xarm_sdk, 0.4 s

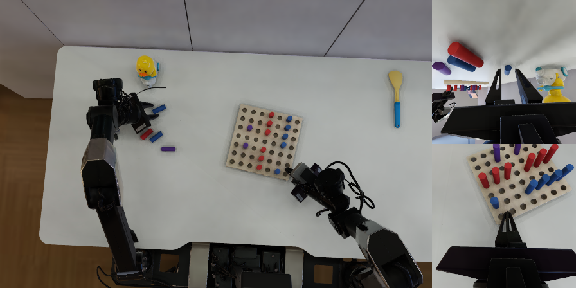R 295 -99 27, 46 62 -64, 81 -59 1, 0. L 444 311 21, 29 -49 -82, 86 50 1, 31. Camera 177 103 1302, 14 1 -99, 7 -100 0
right.set_servo_cartesian([294.5, -99.0, 26.9, 179.2, -50.2, 54.4])
right.set_gripper_position(0)
left.set_servo_cartesian([444.0, 311.5, 20.6, 179.4, 34.7, 120.0])
left.set_gripper_position(274)

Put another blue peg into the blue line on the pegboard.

left.set_servo_cartesian([443.4, 311.4, 13.4, 179.9, 34.5, 120.3])
left.set_gripper_position(0)
